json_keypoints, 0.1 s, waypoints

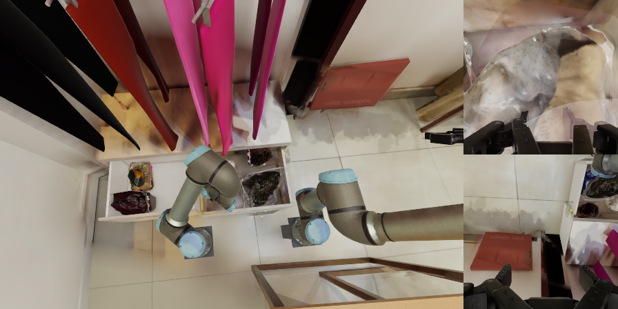R 268 -577 1103, 48 0 -88, -4 100 -2, 88. L 358 147 215, 0 0 -100, 12 99 0, 47. Camera 41 109 1764, 32 -3 -95, -10 -100 0
{"right": {"points": [210.2, -576.7, 1208.0, 269.8, -630.9, 1104.0, 265.9, -523.4, 1101.5]}, "left": {"points": [358.3, 146.1, 334.6, 362.1, 179.9, 214.7, 354.3, 113.2, 214.5]}}

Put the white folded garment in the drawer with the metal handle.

{"right": {"points": [210.3, -576.4, 1207.8, 269.9, -630.6, 1103.9, 266.1, -523.1, 1101.3]}, "left": {"points": [358.9, 145.8, 331.5, 362.1, 179.9, 211.6, 354.9, 112.7, 211.4]}}
